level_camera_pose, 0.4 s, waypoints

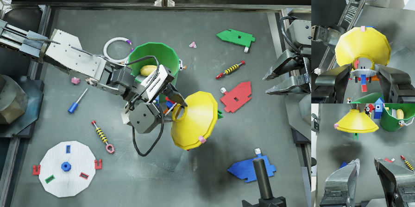R 230 527 300, -64 77 2, 2 -1 100, 24. L 44 635 290, 74 66 -13, -63 62 -48, 46. Camera 836, -1 90 44, 100 1 0
R557632325436577502502499600024 L511659322574566487437562452046

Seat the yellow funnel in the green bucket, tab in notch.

R553632325428569505504497600042 L510652331591541487461567437000
